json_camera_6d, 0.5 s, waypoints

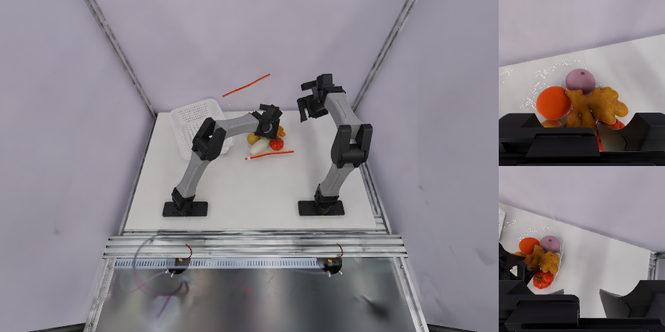R 286 -225 1041, -17 -2 99, 94 -29 16, 73. L 89 -158 1140, 17 -13 98, 97 21 -14, 58. Camera 955, -2 -51 -86
{"right": {"position": [0.286, -0.225, 1.041], "rotation": [-0.284, -0.957, -0.065, 0.944, -0.291, 0.156], "gripper": 0.073}, "left": {"position": [0.089, -0.158, 1.140], "rotation": [0.183, -0.970, -0.160, 0.968, 0.206, -0.144], "gripper": 0.058}}

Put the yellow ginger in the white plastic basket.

{"right": {"position": [0.283, -0.225, 1.042], "rotation": [-0.284, -0.956, -0.066, 0.944, -0.291, 0.154], "gripper": 0.074}, "left": {"position": [0.061, -0.182, 1.042], "rotation": [0.186, -0.970, -0.155, 0.969, 0.207, -0.135], "gripper": 0.025}}
